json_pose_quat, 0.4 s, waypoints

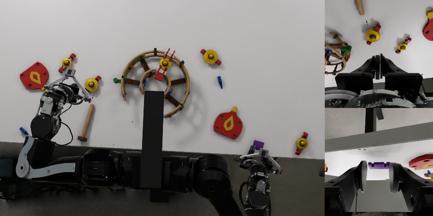R 107 -370 31, 75 -18 -64, 23 97 1, 37. L 274 312 149, 45 -9 -89, 22 98 1, 0. Camera 10 -17 1560, 15 1 -99, 7 -100 0
{"right": {"position": [0.107, -0.370, 0.031], "rotation": [0.423, 0.109, 0.898, -0.046], "gripper": 0.037}, "left": {"position": [0.274, 0.312, 0.149], "rotation": [0.234, 0.107, 0.966, -0.022], "gripper": 0.000}}

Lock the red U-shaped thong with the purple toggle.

{"right": {"position": [0.097, -0.370, 0.074], "rotation": [0.424, 0.109, 0.898, -0.048], "gripper": 0.000}, "left": {"rotation": [0.233, 0.108, 0.966, -0.022]}}
